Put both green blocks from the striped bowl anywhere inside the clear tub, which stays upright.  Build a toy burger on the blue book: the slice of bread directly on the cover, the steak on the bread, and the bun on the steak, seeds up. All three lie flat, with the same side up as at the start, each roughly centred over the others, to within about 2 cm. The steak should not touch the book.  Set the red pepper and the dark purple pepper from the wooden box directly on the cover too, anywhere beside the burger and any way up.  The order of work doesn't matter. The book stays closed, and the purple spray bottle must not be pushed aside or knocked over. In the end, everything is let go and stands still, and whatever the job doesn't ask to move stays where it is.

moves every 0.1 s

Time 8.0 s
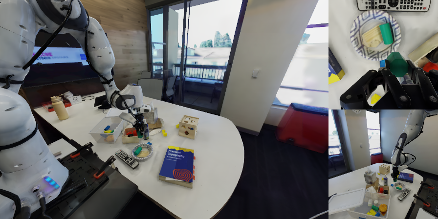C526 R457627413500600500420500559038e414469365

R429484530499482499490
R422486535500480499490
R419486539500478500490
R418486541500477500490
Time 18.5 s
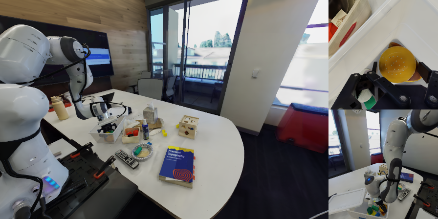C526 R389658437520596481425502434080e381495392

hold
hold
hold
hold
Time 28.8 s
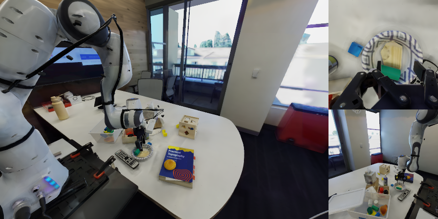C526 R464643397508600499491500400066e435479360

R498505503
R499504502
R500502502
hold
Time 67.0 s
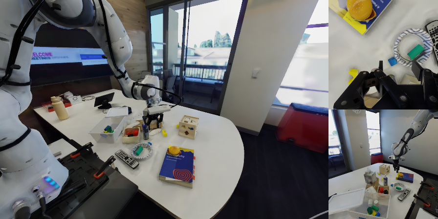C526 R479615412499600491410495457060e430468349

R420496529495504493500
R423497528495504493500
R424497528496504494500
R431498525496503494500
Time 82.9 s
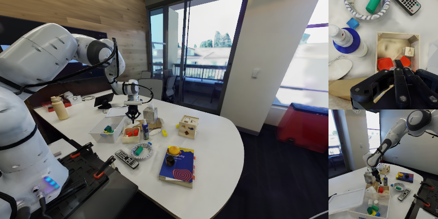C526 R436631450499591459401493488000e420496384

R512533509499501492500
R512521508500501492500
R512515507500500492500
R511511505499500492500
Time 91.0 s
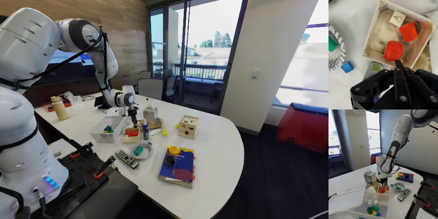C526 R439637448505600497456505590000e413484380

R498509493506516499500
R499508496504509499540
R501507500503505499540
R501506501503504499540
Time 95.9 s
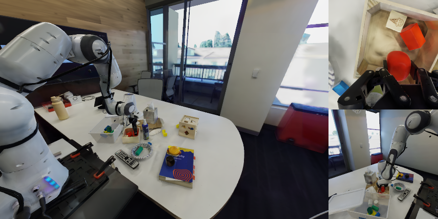C526 R438651447502600500468501595045e415493384

R499423496
R498408493
R498401491
R498400488
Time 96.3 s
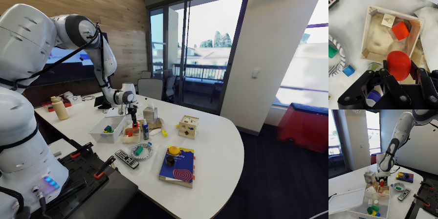C526 R439630450502600500468501595045e412479377

R501412483
R505426478
R514442471
R521454467
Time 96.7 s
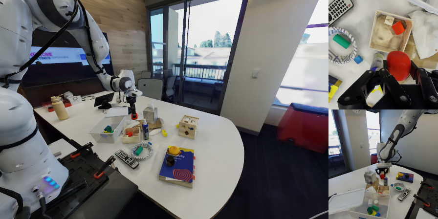C526 R441609447502600500468501595045e408467365

R531467461
R537475457
R548482449
R556486443
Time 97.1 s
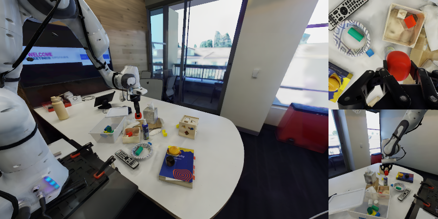C526 R452604436501600499468501595045e410462358

R564487436
R569487434
R570486433
R570486434
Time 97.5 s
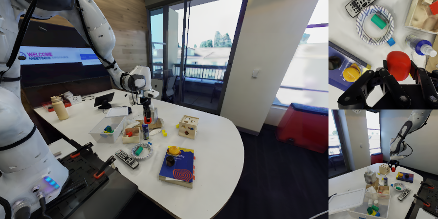C526 R474602417501600499468501595045e415460351

R569486435
R569487435
R570487436
R572487438
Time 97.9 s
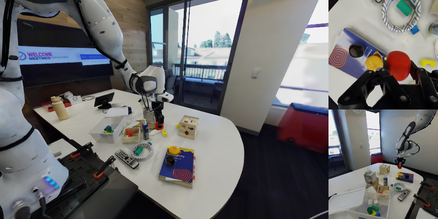C526 R494601397501600500468501595045e420460345

R572487442
R572490445
R566495452
R560499458
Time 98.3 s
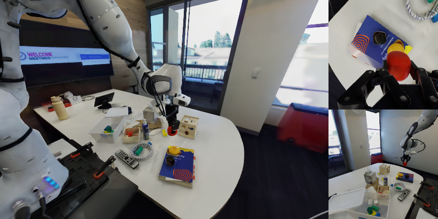C526 R513598380501600500468500595045e426462340

R551509466
R544516472
R535528479
R529537484
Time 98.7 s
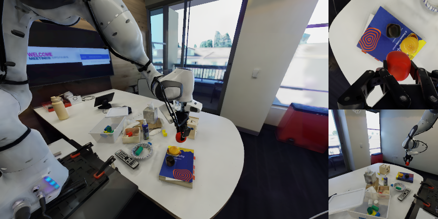C526 R522601372500600501468500595045e432466340

R523550490
R520560495
R517571498500500497490
R515577500501500496490
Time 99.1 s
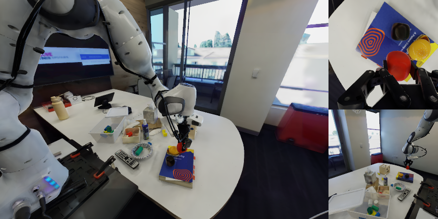C526 R524620369499600499467500595045e442476344

R515571501501500496490
R516563500501500496490
R517545500501500496490
R518530501502500496490
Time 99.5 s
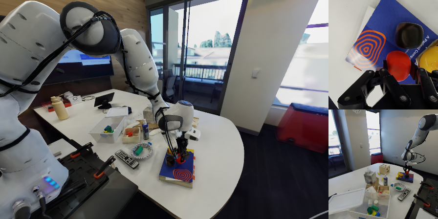C526 R524639369498600499467501594045e450488347

R518517501502501496490
R516511501502501496490
R515507500502500496490
R513505500501500496490
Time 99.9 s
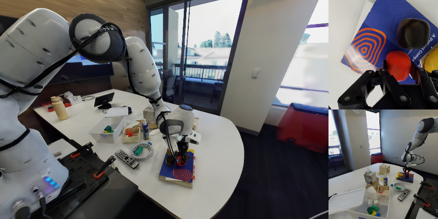C526 R525644369498600499468500595045e452492348

R513503500501500496490
R512501500501500496490
R512500499501500496490
R511500499501500496490
R511500499501500496490
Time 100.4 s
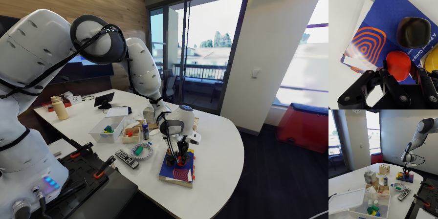C526 R525644369499600499467500595045e452493348

R511500499501500496490
R509500499501500496490
R506500498
R503500499
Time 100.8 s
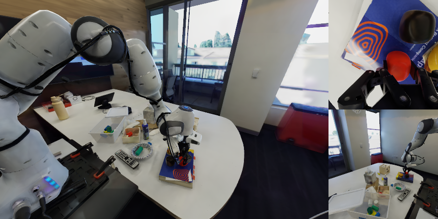C526 R528644369502600500468501595045e453493348

hold
hold
hold
hold
R499500500500500501526
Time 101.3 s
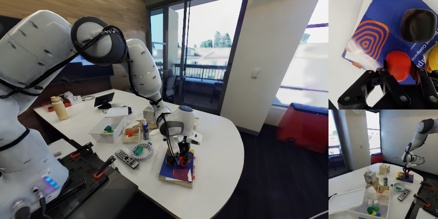C526 R528644369502600500468501595045e453494347

R499500500500500501526
R499500500500500501526
R499500500500500500519
R499499499500500500510
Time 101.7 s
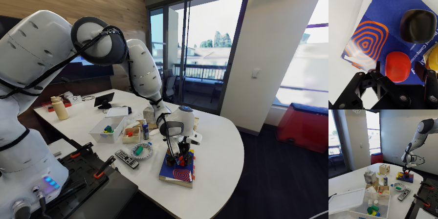C526 R528645369502600500468500595070e453494347

hold
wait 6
R499492500
R499485500
R495473502500502501500
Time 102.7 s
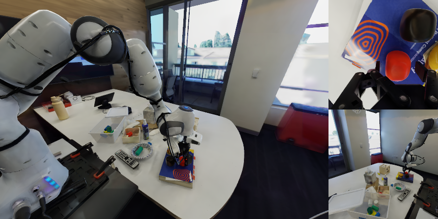C526 R529644369503600501468500595071e452493347

R491462503500503501500
R480457505500506502500
R470457508499508503500
R457465512499510504500
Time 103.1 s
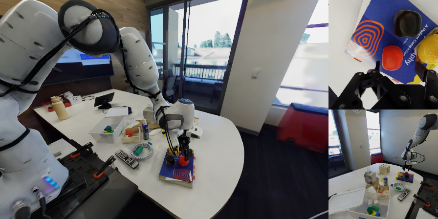C526 R527634372503600502470499596071e449486346

R448473515499512504500
R438484517499515504500
R431492519499518504500
R423498523499522504500
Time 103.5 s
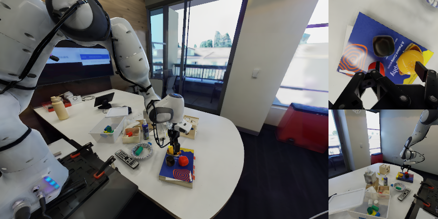C526 R511631379499600502483497598071e441479350

R417501526499526504500
R413503528499528503500
R412502529498529503500
R413504529498527503500
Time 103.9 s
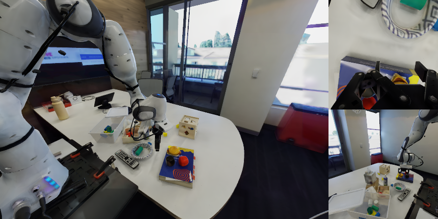C526 R486634389495600503507498600071e433475357

R415505529499526503500
R426508526499522502500
R435511521499519502500
R453513514499515501500
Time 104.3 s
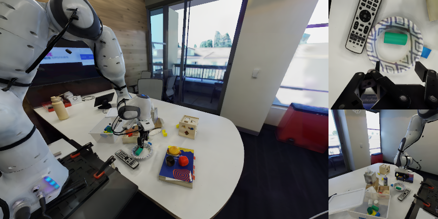C526 R463638398492600503526499597071e426475363

R466516510499512500500
R481517505499508500500
R489517502499506499500
R495515501499505499500
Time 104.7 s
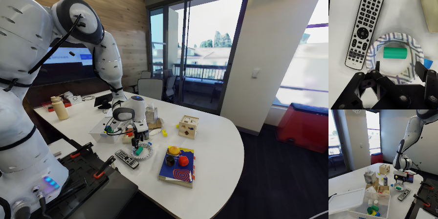C526 R456642400491600503531499595071e425476366

R498512502499504499500
R500508502499504500500
R501505504500504500500
R502504505500504499500
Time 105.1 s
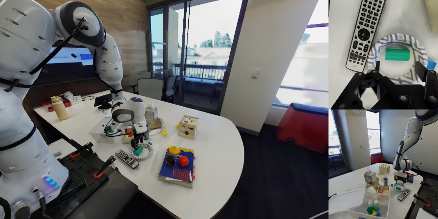C526 R455643399492600503531500595071e426478367

R502503505500503499500
R502503504500503500500
R501503504
R501503503
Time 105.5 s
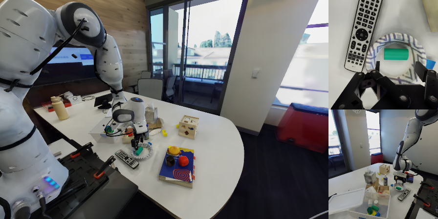C526 R456643400492600503533500594071e426478367

R500502502
hold
hold
hold
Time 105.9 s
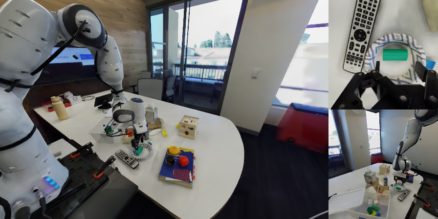C526 R456644401492600503534500594071e426479368

hold
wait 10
R496505502498500496500
R493511503497500493500
R493521504497500493500
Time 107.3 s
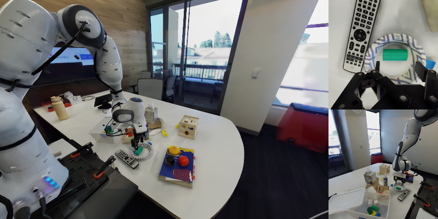C526 R455645401494600502534500594071e424480370

R494529503498500493500
R498529499498501495500
R504526498499501497500
R507522500
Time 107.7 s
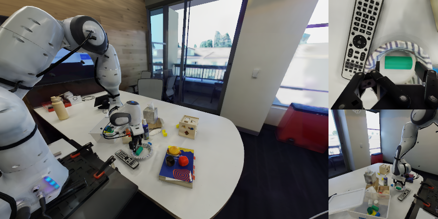C526 R452651401497600499533502594071e423484375

R508518502
R507516502
R506515502
R505514502
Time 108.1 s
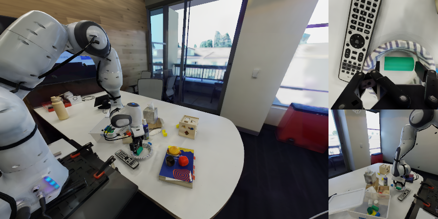C526 R453654401497600498533502594071e424487376

R505514502
R504512502
R504510502
R503508502
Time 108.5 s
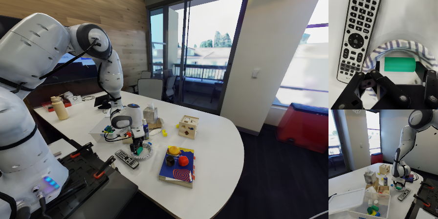C526 R453655401498600498533503594071e424489377

R503506503
R503506503
R502505502
R501504501501500499460
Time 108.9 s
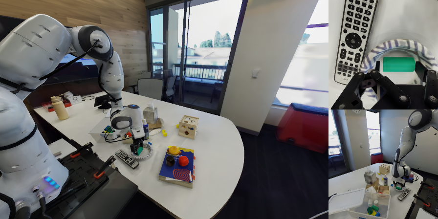C526 R454656401499600499534501594070e426490377

R500503500501500499460
R500501501500500500460
R499500500500499500460
R499500500500499500460
